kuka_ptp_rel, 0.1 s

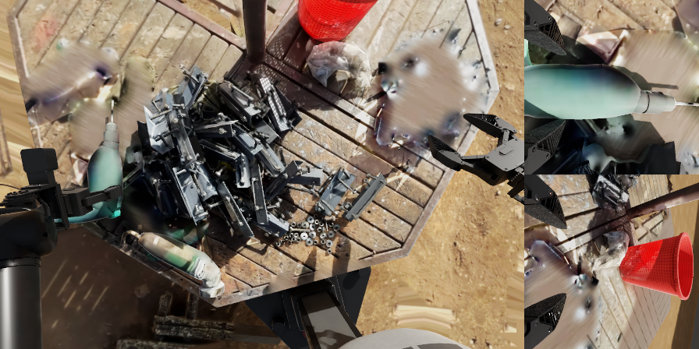R joints 30 -9 -24 -130 0 39 39, 371 -339 191, 77 23 -60, 28 -96 0, 92. L joints -31 50 -34 -56 32 53 -27, 434 532 36, 24 -4 -97, -18 -98 0, 92. Camera 343 116 752, 3 -4 -100, -24 -97 3

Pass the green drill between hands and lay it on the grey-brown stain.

L: PTP_REL {A1 -0.17, A2 -0.41, A3 -0.19, A4 0.76, A5 -0.25, A6 -0.49, A7 -0.05}
